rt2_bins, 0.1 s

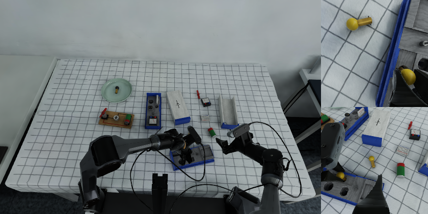R 237 -246 167, 66 43 -62, 54 -84 -1, 71. L 204 -88 58, 16 -30 -94, -86 -51 2, 21. Camera -133 21 928, 55 2 -83, 5 -100 1

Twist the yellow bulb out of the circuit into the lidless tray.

0 128 128 128 128 128 128 75 128 127 128 131 128 128 218
